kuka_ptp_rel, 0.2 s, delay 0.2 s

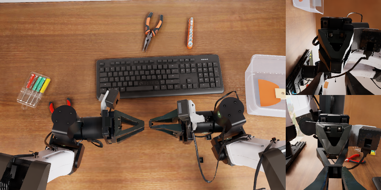R joints 18 91 19 69 -73 -4, 222 -9 187, -1 100 0, 100 1 1, 16. L joints -14 88 17 69 76 -88, 218 30 185, 2 -100 0, 3 0 100, 26. Camera 27 35 897, 36 -2 -93, -3 -100 1

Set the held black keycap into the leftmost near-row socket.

R: PTP_REL {A1 -0.06, A2 -0.08, A3 0.00, A4 0.08, A5 -0.14, A6 -0.06}
R: GRIP(12.3)
L: PTP_REL {A1 -0.11, A2 -0.22, A3 -0.19, A4 -0.26, A5 -0.45, A6 -0.08}
L: GRIP(27.0)
